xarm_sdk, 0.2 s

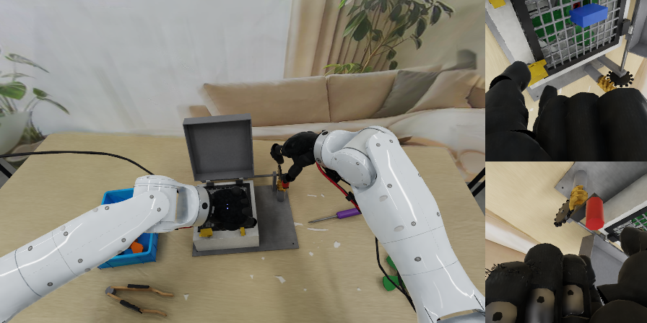R 541 -104 195, -7 42 -90, -98 -18 -1, 39, tips -23 -105 223, -16 -165 199, -1 -115 125, 6 -114 112, 16 -123 109. L 421 32 131, 1 1 -100, 46 -89 -1, 25, tips -5 129 207, 4 158 192, 0 121 121, 2 119 99, 18 123 95. Camera 87 -23 721, 68 5 -74, 1 -100 -5
right.set_servo_cartesian([541.1, -104.0, 195.3, -179.6, 25.5, -79.6])
right.set_gripper_position(356)
right.move_thumb(-23.3, -105.2, 223.3)
right.move_index(-16.5, -164.9, 199.1)
right.move_middle(-1.3, -115.2, 124.8)
right.move_ring(6.2, -114.2, 111.7)
right.move_little(15.5, -123.2, 108.5)
left.set_servo_cartesian([420.6, 32.2, 131.0, -179.6, -0.8, 27.4])
left.set_gripper_position(215)
left.move_thumb(-5.0, 129.5, 207.2)
left.move_index(4.1, 157.7, 191.9)
left.move_middle(-0.3, 121.4, 120.7)
left.move_ring(1.9, 118.6, 98.9)
left.move_little(18.4, 122.6, 95.4)

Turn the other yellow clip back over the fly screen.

right.set_servo_cartesian([541.2, -104.1, 195.4, -179.6, 25.5, -79.6])
right.set_gripper_position(383)
right.move_thumb(-22.7, -105.6, 223.3)
right.move_index(-16.2, -164.6, 198.9)
right.move_ring(6.1, -114.2, 111.5)
left.set_servo_cartesian([417.0, 48.1, 133.2, -180.0, -0.6, 43.8])
left.set_gripper_position(243)
left.move_thumb(-4.2, 130.1, 207.0)
left.move_index(4.5, 156.8, 191.4)
left.move_middle(-0.2, 121.4, 120.8)
